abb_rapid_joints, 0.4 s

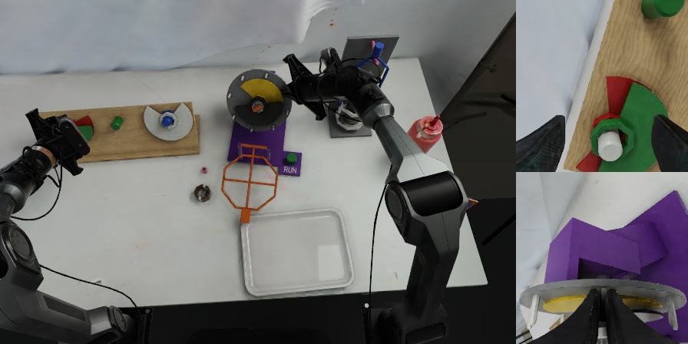R joints 16 121 -102 34 42 39, 525 -85 184, 49 51 -70, -49 -50 -71, 5. L joints 28 102 -55 79 -23 7, 444 440 151, 83 1 -56, -52 -34 -78, 59. Camera -5 -8 871, 42 0 -91, -2 -100 -1
T_ROB_R: MoveAbsJ [16.3,121.3,-102.4,34.4,42.2,39.0], vmax, fine, tool0;
T_ROB_R: g_MoveTo 5.0;
T_ROB_L: MoveAbsJ [28.2,102.0,-55.0,79.4,-23.2,7.0], vmax, fine, tool0;
T_ROB_L: g_MoveTo 59.3;

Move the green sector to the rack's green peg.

T_ROB_R: MoveAbsJ [16.4,121.4,-103.1,34.4,43.1,39.2], vmax, fine, tool0;
T_ROB_R: g_MoveTo 0.0;
T_ROB_L: MoveAbsJ [31.6,106.2,-54.8,70.5,-27.1,15.5], vmax, fine, tool0;
T_ROB_L: g_MoveTo 59.8;
